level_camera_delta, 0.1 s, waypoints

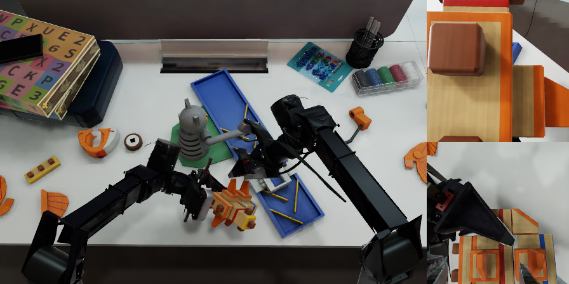R 47 762 316, -69 70 -16, 67 71 21, 53. L 9 834 286, 90 40 -15, -39 60 -70, 31. Camera 938, -2 88 47, 100 2 0

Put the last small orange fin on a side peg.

R519482505500500500501 L491502500494482502469
